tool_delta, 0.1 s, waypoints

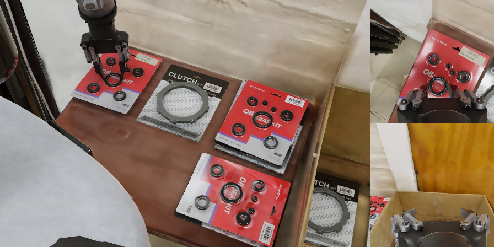R 422 408 222, 21 57 79, 97 0 -26, 90. L -153 702 659, 2 100 2, 100 -2 5, 39. Camera 731, 0 80 60, 100 0 0

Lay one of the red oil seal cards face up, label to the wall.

L503495510501500500461
